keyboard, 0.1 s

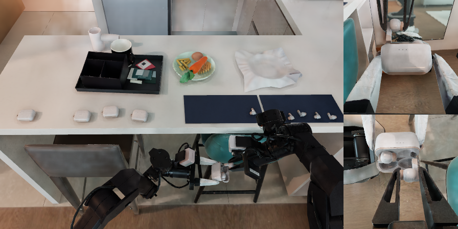R 195 686 340, -60 80 7, 11 0 99, 23. L 146 716 333, 99 -5 -10, -10 -2 -99, 59. Camera 749, 1 79 62, 100 -1 0

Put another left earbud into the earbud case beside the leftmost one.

R> a3 f3 x23 L> x40
